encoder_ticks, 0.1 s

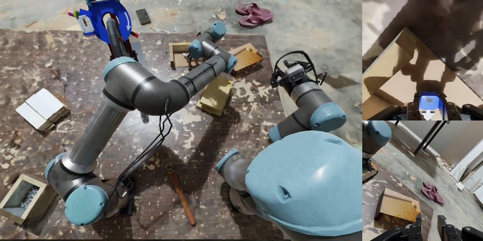R joints 41 -101 147 -197 -49 118, 505 -418 297, 92 -7 -37, 19 -76 62, 28. L joints 48 -28 45 -107 -61 268, 809 -67 25, 32 37 -87, -76 64 -1, 32. Camera 82 12 780, 36 -3 -93, -1 -100 2
2514,903,3724,-195,1487,3389,28,2597,1733,2556,832,1355,5100,32

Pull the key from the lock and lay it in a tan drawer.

2514,903,3724,-195,1487,3390,28,2597,1733,2555,833,1355,5101,5
